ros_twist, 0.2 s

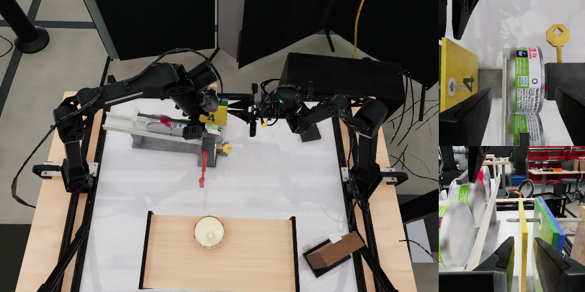R 234 -30 146, 6 99 -9, 100 -6 -1, 15. L 157 50 196, -3 -39 -92, -100 7 0, 50. Camera -303 12 1066, 40 -1 -92, 2 -100 1

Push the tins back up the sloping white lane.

right_twist: {linear: {x: -0.003, y: -0.052, z: 0.004}, angular: {x: 0.00, y: 0.00, z: 0.00}}
right_gripper: {position: 0.015}
left_twist: {linear: {x: 0.000, y: 0.000, z: 0.000}, angular: {x: 0.00, y: 0.00, z: 0.00}}
left_gripper: {position: 0.050}
